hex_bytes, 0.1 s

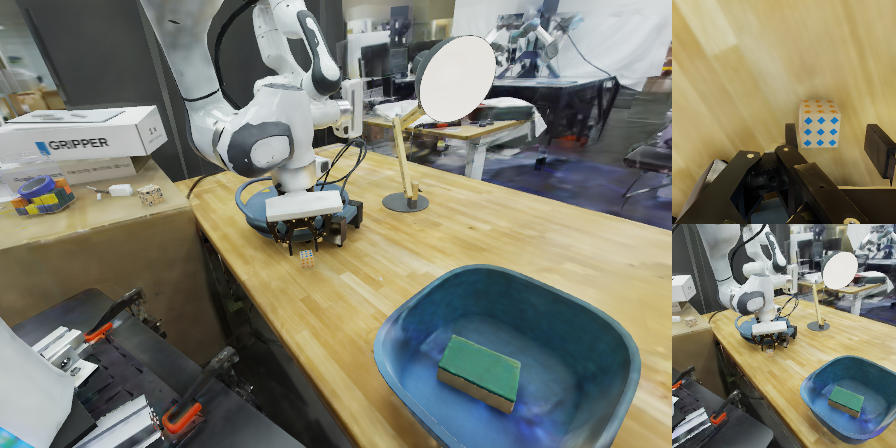R -99 374 572, -3 99 10, -98 -1 -19, 53. Camera 423, -3 48 88, 100 6 0

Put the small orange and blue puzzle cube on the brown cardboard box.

8037FB828800800800638
